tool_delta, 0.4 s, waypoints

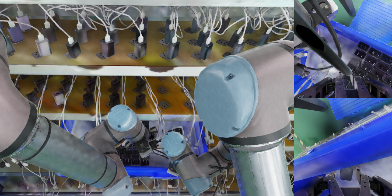R 175 849 509, 30 87 38, -88 10 46, 53. L 4 764 517, 24 91 34, -86 36 -37, 24. Camera 661, 1 70 71, 100 -1 0

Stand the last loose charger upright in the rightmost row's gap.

R499501508500500500459 L506494484519518458499
